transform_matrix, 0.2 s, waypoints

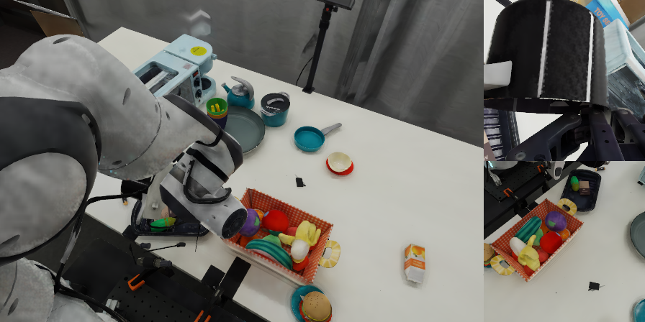R 403 171 199, 32 87 -38, 70 5 71, 8. Camera 72 -255 871, 53 28 -80, 47 -89 0
matrix: -0.633 0.704 0.322 0.403 0.493 0.047 0.869 0.171 0.596 0.709 -0.377 0.199; gripper: 0.008

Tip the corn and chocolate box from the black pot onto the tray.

matrix: -0.745 0.602 0.288 0.408 0.530 0.273 0.803 0.170 0.404 0.751 -0.523 0.209; gripper: 0.000
